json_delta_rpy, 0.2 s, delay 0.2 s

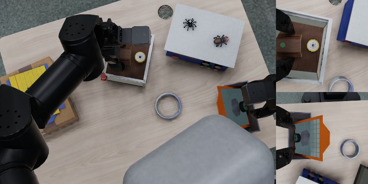R 200 -297 132, 2 25 -97, 99 -12 -1, 43. L 459 -1 60, -8 -24 -97, -94 35 -1, 56. Camera 157 50 1233, 15 -5 -99, -31 -95 0

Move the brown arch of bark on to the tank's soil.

{"right": {"grip": 0.47}, "left": {"position": {"x": -0.4, "y": 0.2, "z": -4.2}, "grip": 0.56}}
